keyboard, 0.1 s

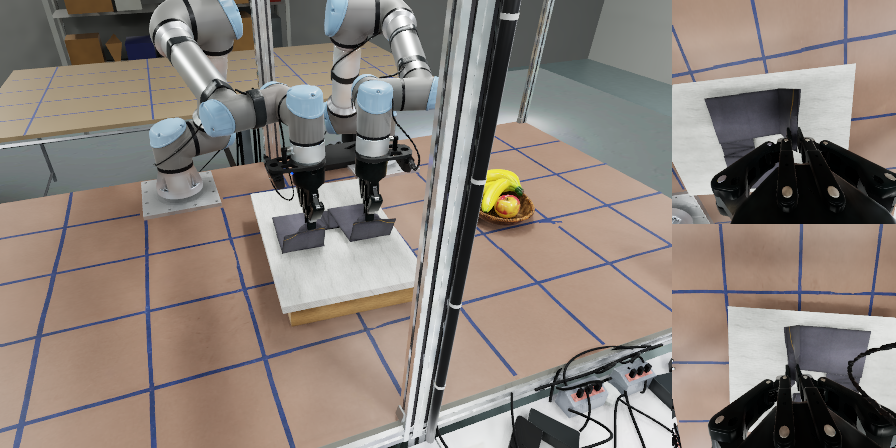R -64 623 940, 0 100 1, -37 -1 93, 12. L 80 625 980, 0 100 1, 19 1 -98, 12. Camera 815, 0 55 83, 100 0 0

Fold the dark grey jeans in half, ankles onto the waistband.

R> a5 r16 w15 q1 x12 L> a4 r17 w16 e1 x11
